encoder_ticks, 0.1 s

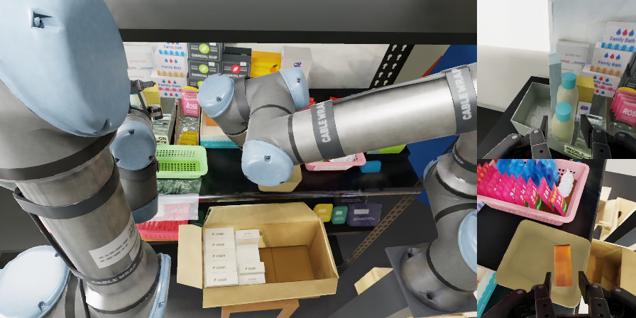R joints -15 -105 -107 -84 75 152, 305 -51 99, 13 -48 -87, -96 -27 0, 40. L joints -94 -96 -156 41 105 -10, 435 304 174, 84 20 -50, 23 -97 0, 47. Camera -175 125 725, 62 -11 -78, -11 -99 6
1875,849,833,1088,2904,3782,40,975,952,277,2511,3244,1940,47

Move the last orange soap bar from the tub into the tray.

1874,846,829,1096,2905,3781,40,975,952,277,2511,3244,1940,46
